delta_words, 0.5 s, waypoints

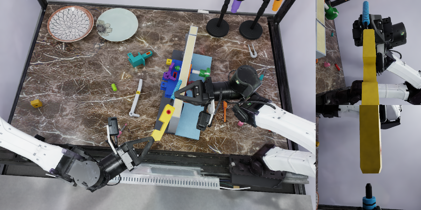R 72 634 299, -99 -3 -11, 5 -99 -16, 11. L -11 647 164, 82 3 58, 21 -95 -24, 16. Camera 926, 2 92 39, 100 -2 0

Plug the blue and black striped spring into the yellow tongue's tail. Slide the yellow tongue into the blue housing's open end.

R right 1 up 3 near 3 tipaway 1 cw 1 close 11 L down 1 tipaway 0 close 16
